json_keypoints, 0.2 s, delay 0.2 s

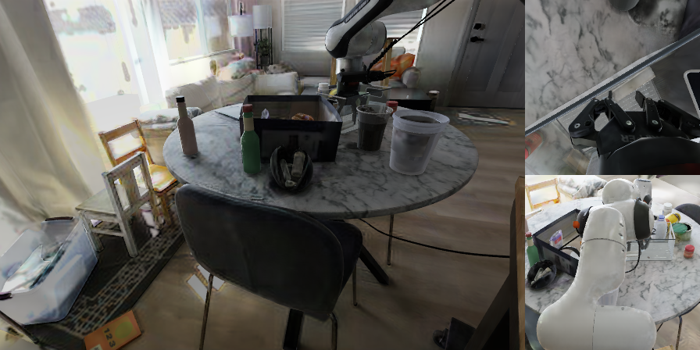R 650 -342 17, -11 10 -99, 74 67 -1, 57. Camera 271 570 332, 58 -65 -49, -76 -64 -4
{"arm": {"points": [663.4, -354.9, 135.7, 622.0, -368.5, 17.5, 678.9, -316.5, 16.7]}}

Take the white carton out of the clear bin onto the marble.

{"arm": {"points": [663.0, -364.6, 141.4, 627.6, -366.6, 22.4, 684.0, -337.6, 22.1]}}
